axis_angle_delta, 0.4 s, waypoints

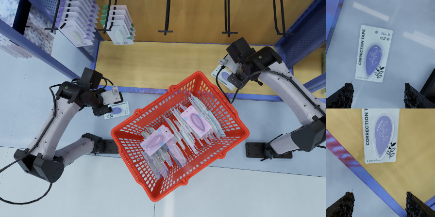R 296 -240 178, 18 -8 -98, 74 -65 19, 53. L 178 322 153, 3 -14 -99, -93 -36 2, 54. Camera -6 2 978, 20 9 -97, 2 -100 -9

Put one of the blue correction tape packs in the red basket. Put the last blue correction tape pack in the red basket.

right position: 5.4 2.1 -8.9; rotation: 0.36 0.93 0.03 11.7; gripper: 5.4
left position: 1.0 2.5 -9.8; rotation: -0.12 -0.16 -0.98 8.8
